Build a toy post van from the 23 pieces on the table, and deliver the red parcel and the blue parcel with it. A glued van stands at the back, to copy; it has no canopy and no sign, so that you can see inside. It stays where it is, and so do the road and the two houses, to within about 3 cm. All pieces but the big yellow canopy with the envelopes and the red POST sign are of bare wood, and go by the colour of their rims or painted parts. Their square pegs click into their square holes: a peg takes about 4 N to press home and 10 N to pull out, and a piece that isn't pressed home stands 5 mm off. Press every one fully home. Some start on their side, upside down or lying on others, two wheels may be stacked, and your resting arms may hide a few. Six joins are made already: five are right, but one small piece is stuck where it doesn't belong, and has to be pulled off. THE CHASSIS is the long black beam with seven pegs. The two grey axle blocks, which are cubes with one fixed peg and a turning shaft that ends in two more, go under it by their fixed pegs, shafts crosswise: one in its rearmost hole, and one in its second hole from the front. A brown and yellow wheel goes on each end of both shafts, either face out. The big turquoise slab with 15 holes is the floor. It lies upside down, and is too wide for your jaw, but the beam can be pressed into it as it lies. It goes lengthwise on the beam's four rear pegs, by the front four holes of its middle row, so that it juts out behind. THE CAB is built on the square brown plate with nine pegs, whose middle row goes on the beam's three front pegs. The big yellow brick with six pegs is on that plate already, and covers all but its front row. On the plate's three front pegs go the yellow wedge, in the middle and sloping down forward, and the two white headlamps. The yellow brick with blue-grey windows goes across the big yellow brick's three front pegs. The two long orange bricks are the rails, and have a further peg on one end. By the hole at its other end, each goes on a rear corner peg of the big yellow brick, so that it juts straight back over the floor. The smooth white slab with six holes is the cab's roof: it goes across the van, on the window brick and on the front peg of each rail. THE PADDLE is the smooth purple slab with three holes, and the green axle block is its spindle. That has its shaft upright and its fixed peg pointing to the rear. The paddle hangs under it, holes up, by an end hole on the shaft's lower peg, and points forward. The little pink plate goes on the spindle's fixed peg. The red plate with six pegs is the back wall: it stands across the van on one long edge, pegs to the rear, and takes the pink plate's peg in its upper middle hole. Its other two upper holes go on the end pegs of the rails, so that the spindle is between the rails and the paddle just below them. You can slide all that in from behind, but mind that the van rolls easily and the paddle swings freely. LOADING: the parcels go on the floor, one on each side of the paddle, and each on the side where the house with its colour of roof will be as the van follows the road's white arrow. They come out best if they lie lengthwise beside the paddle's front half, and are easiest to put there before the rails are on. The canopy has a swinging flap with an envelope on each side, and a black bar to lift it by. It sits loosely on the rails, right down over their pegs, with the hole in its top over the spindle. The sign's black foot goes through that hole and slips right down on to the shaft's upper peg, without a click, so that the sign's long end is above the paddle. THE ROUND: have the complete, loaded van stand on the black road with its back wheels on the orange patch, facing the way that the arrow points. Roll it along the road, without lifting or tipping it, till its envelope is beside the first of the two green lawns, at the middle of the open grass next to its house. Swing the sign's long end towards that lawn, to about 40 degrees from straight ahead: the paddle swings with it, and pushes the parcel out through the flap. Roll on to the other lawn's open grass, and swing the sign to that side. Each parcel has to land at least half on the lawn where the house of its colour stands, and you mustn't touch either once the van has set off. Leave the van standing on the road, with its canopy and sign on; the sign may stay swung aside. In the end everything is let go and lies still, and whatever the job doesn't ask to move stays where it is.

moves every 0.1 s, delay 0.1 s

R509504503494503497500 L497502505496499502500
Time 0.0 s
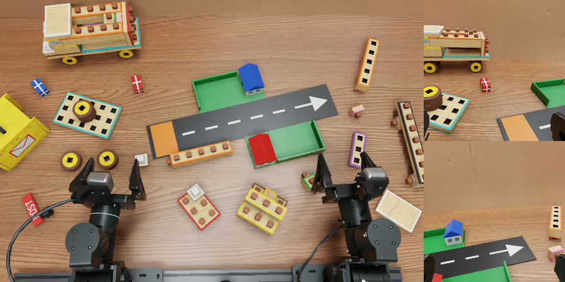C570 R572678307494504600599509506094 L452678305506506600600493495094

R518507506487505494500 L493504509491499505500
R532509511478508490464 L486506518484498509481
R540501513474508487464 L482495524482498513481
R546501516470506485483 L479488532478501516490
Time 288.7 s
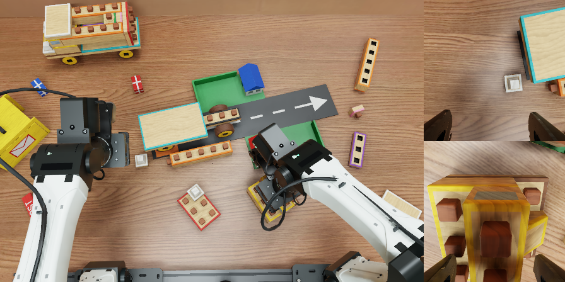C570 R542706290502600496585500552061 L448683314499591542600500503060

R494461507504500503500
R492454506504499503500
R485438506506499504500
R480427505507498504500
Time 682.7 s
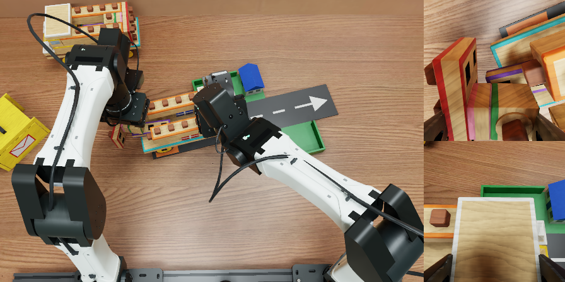C570 R505685340484572568597498525063 L455691331500600500599500485063

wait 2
L496498501500503501490
L493496502500506501490
L491495503501508501490
L490494505501509501490
L494496505502507501490
L499499506502504501490
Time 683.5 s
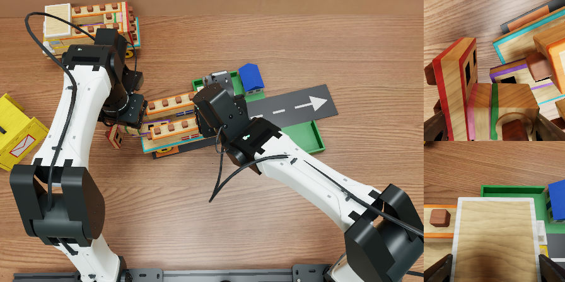C570 R505685340484572568597498525063 L454690330500600499598500478063

L500500505502502501490
L500500504
L499500504
L499500504
L498500504
L498500504
L499500503
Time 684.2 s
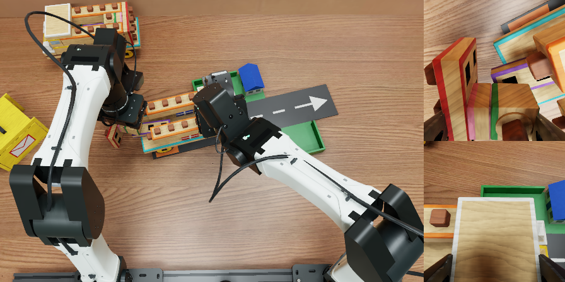C570 R505685340484571568597498525063 L454690331500600499597500477063

L500500503
L499500502
hold
hold
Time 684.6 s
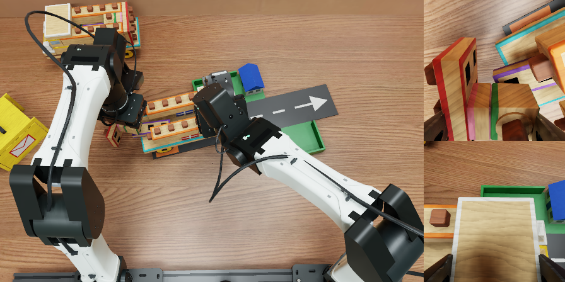C570 R505685340484571568597498525063 L453690331499600500597501476063

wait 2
L503500501
L506501501
L507502501
L507503501
L505504500
L503504499
L503504498
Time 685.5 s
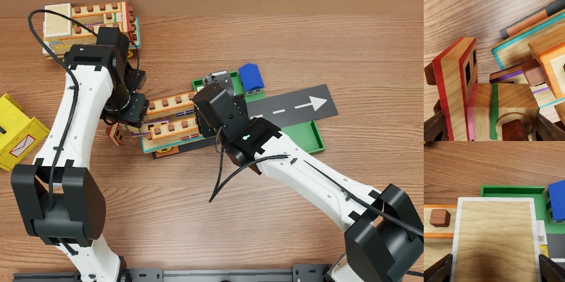C570 R505685340484571568597498525063 L455690332499600502597501475063

L503504498
L503504497
L503504497
L502504498
L501504498
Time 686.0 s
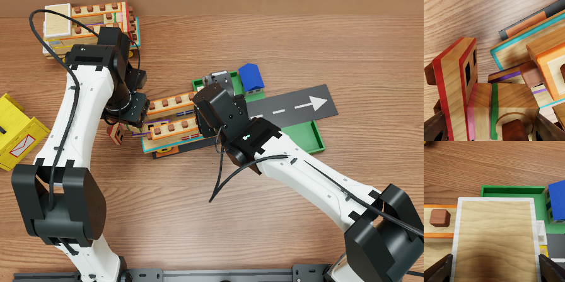C570 R505685340484571568597498525063 L455690332499600502597501476063

L500504498
L500503498
L500503498
L500503498
L500503498
L500503498
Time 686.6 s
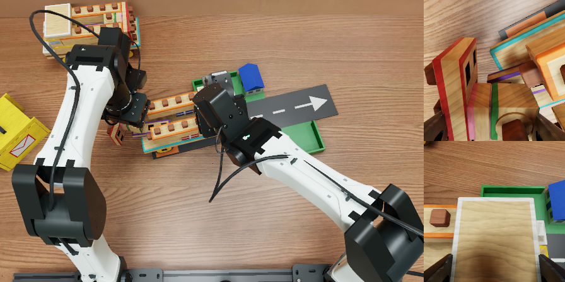C570 R505685340484571568597498525063 L455691331499600501597501477063

L500502499
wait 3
L498501500
L496501500
L496501500
L496501500
L497501500
L497501500
L498501500
L498501500
L498501500
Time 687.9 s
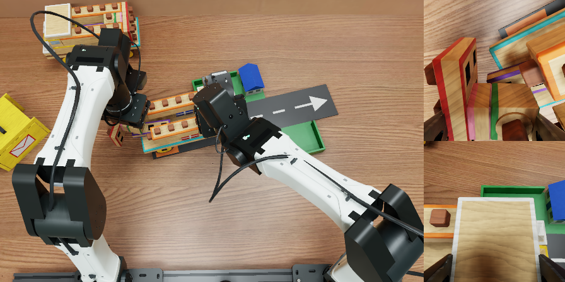C570 R505685340484571568597498525063 L455691331499600501597501476063

L498501500
L498501500
L498501499
hold
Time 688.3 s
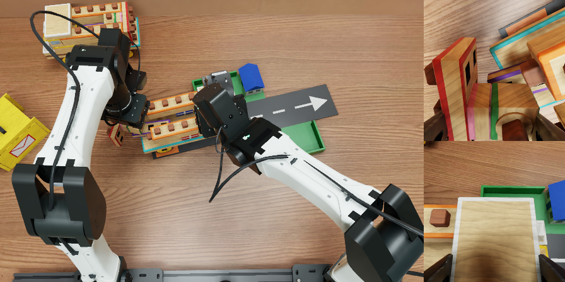C570 R505685340484571568597498525063 L455691331499600501597501476063

hold
hold
hold
hold
hold
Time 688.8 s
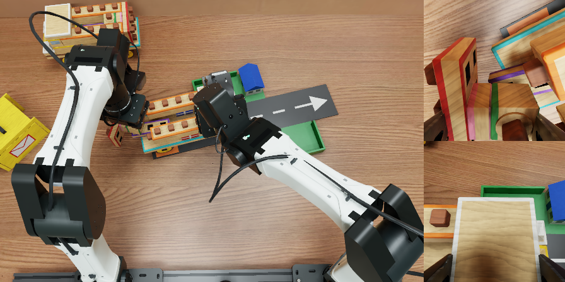C570 R505685340484571568597498525063 L454691331499600500597501476063

hold
L502499501500502500490
L504499502500505500490
L504499502501504500490
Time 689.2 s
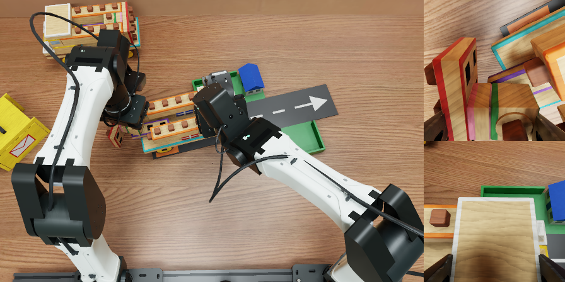C570 R505685340484571568597498525063 L454692331499600500597501475063

L503498502501503500490
L502497502
L502497502
L502497502
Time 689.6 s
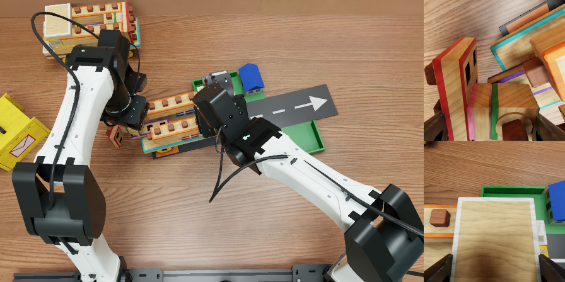C570 R505685340484571568597498525063 L454692331499600499596501474063

L502497502
L502497502
L502497502
L502497502
L502497502
L502497502
L501497502
L500497502
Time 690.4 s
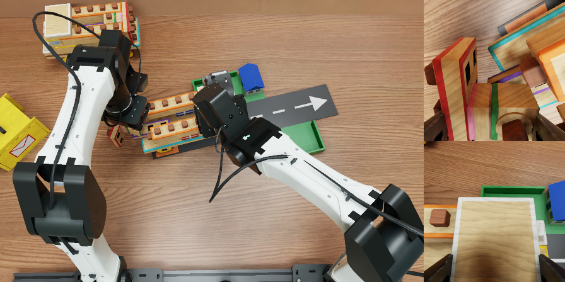C570 R505685340484571568597498525063 L455692331499600499596501473063

L500497502
L500498502
hold
hold
hold
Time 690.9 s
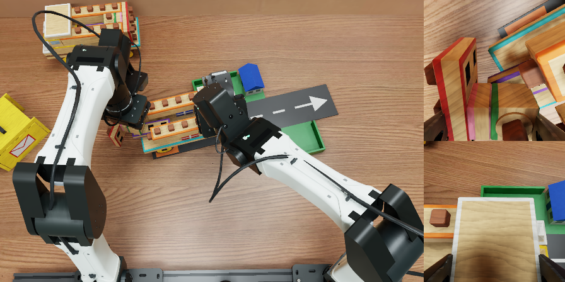C570 R505685340484571568597498525063 L455692331499600500596501473063

L500500499
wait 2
L500501499
L500502499
L500503499
L500504498
L500505497498500500490
L499505495
L499505495
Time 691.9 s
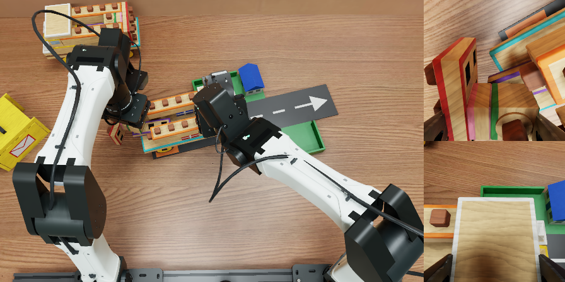C570 R505685340484571568597498525063 L455692332499600501596501473063

L500505495
L499505495
L499505495
L499505495
L500505496
L500504496
L499503497
L500503498
hold
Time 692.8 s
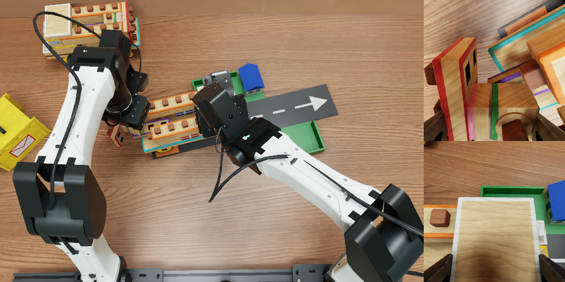C570 R505685340484571568597498525063 L455692331499600500596501473063

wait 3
L499501499500495500490
L499501499500490500490
L499500498500485500490
L499500497500482500490
L499500497500481500490
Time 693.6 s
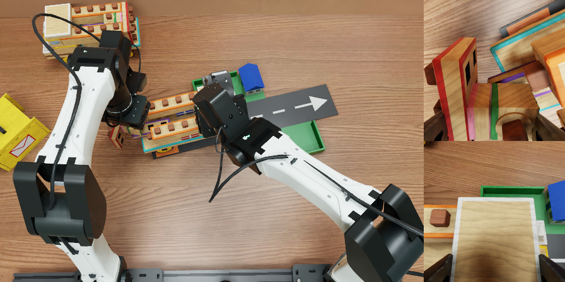C570 R505685340484571568597498525063 L455693331499600499598501482063

L499499497500480500490
L500499496500480500490
L500498496500480499490
L500498496501480499490
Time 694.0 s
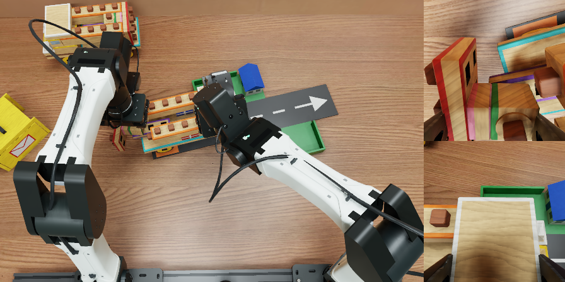C570 R505685340484571568597498525063 L455693330499600498600501499063

L500497497501480499490
L500496496501480500490
L500496497501480500490
L499496498501485500490
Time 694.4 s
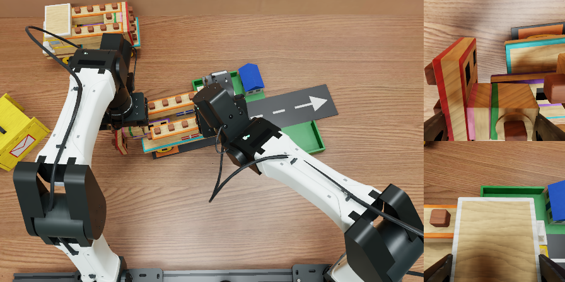C570 R505685340484571568597498525063 L455694329499600498599502516063

L500496498501490500490
L500496499502494500490
L500496499502496500490
L500496499501497499490
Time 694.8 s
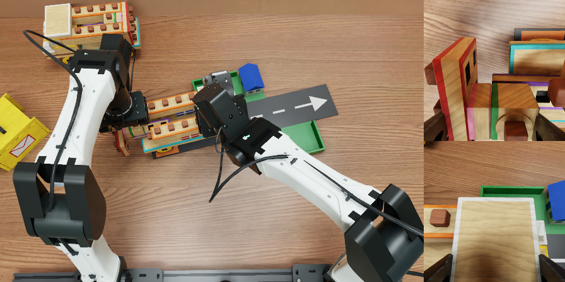C570 R505685340484571568597498525063 L455694329499600498597502523063

L500496499501497500490
L500496500
L500496500
L500496500
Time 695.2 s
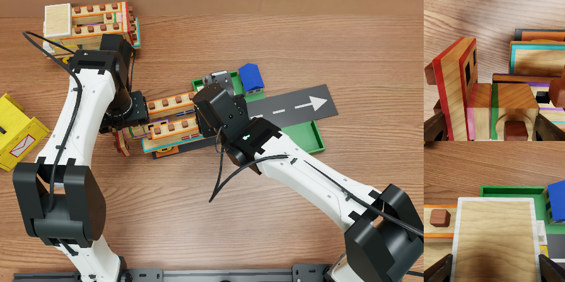C570 R505685340484571568597498525063 L455694329499600497597502525063

L500496500
L499496501
L499497501
L499498501
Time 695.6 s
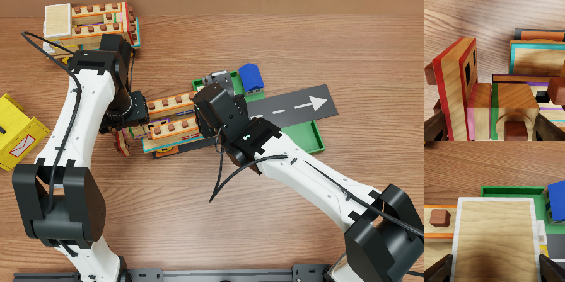C570 R505685340484571568597498525063 L455693329499600498597501526063

L499498501
L499498501
L499498501
L499498501
L500498501
L500498501
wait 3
L500501500501494500490
L500503498502488500490
L500511494499489500490
L500519493496492500490
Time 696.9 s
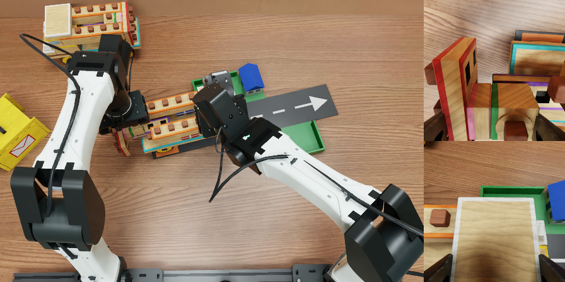C570 R505685340484571568597498525063 L455693328499600500595501532063

L500525492493496501490
L499527492492498501490
L499527492492498501490
L499527492492499501490
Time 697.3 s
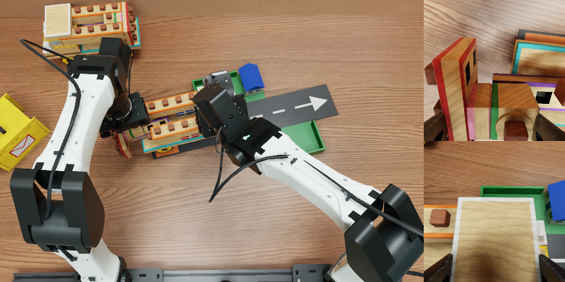C570 R505685340484571568597498525063 L455694328499600499594501534063

L499527492492499501490
L499527492492499501490
L499527492491499501490
L500520494493499500490
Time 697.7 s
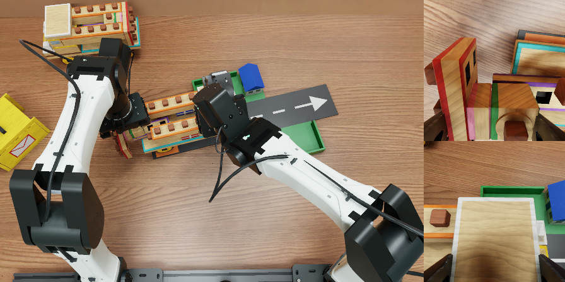C570 R505685340484571568597498525063 L455694328499600500594501535063

L500514497496499500490
L500509499497499500490
L501505500499499500490
L501505501
L501505500
L501505500
L501505500
L501506500
L501505500
L501505500
L501505500
L500505500
L500505500
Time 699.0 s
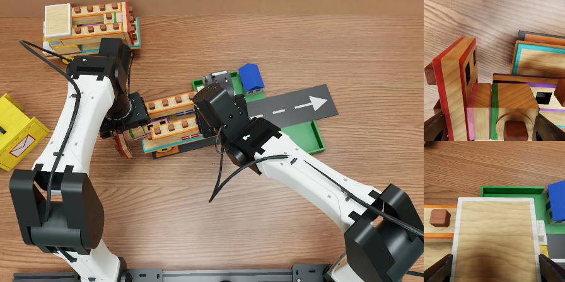C570 R505685340484571568597498525063 L455694328499600501594501535063

L500505499
L500505499
L500505499
L500502499
L500500500500500500490
L500508497497500500490
L499517494494500500490
L499525491491500501490
L498532489489500501490
L498533488489500501490
L498533488489500501490
L498532489489500501490
L498532489488500501490
